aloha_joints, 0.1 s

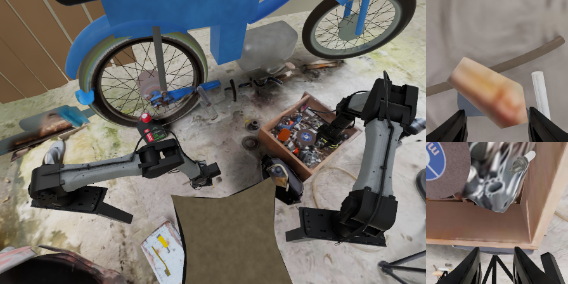R joints -18 169 115 -49 -7 26, 399 -510 208, -18 19 -96, -70 -71 -1, 30. L joints -61 199 125 -10 -10 -74, 225 43 19, 20 -1 -98, 22 -97 6, 55. Camera -100 -76 1030, 49 8 -87, 11 -99 -3
[-1.073, 3.466, 2.175, -0.169, -0.171, -1.296, 0.56, -0.317, 2.958, 2.001, -0.848, -0.126, 0.446, 0.30]

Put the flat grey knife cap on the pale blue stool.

[-0.998, 3.354, 2.061, -0.094, 0.054, -1.211, 0.51, -0.317, 2.958, 2.001, -0.848, -0.126, 0.446, 0.29]
